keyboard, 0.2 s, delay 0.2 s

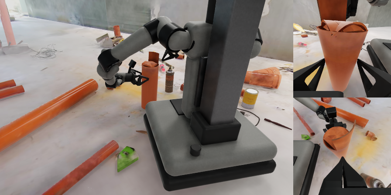R 106 404 1217, -75 64 -17, -20 3 98, 0. L -19 499 1160, 89 14 43, 43 -1 -90, 90. Camera 739, 0 49 87, 100 1 0

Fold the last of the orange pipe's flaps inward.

R> a21 f2 w4 q4 l1 L> x1
